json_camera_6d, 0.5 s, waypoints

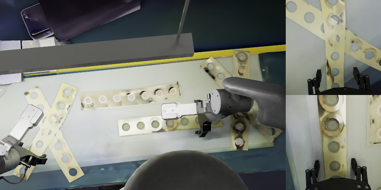R 166 73 1113, -18 24 96, -10 -97 22, 70. L -320 163 1057, 9 3 100, 89 44 -10, 70. Camera 1118, 0 -22 -98
{"right": {"position": [0.166, 0.073, 1.113], "rotation": [-0.980, 0.055, -0.193, -0.098, -0.970, 0.221], "gripper": 0.070}, "left": {"position": [-0.320, 0.163, 1.057], "rotation": [0.437, -0.899, -0.016, 0.894, 0.437, -0.096], "gripper": 0.070}}

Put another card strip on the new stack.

{"right": {"position": [0.172, 0.066, 1.087], "rotation": [-0.980, 0.048, -0.191, -0.090, -0.972, 0.219], "gripper": 0.070}, "left": {"position": [-0.325, 0.170, 1.083], "rotation": [0.437, -0.900, -0.012, 0.895, 0.436, -0.097], "gripper": 0.071}}
